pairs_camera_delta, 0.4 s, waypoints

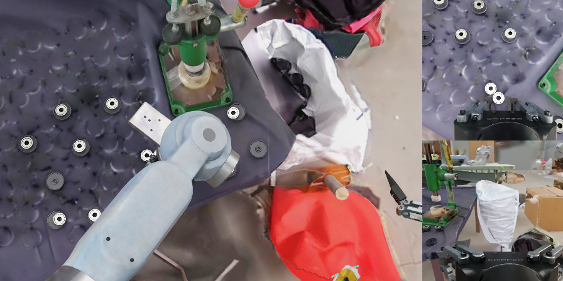R 335 27 1130, -43 -76 48, 89 -44 11, 103. L -92 23 1220, -24 5 97, 60 -78 19, 28. Camera 1215, 0 -23 -97

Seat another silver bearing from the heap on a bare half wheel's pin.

L: position x=-1 y=+2 z=+9 rotation rx=+0.0 ry=+0.0 rz=+0.1
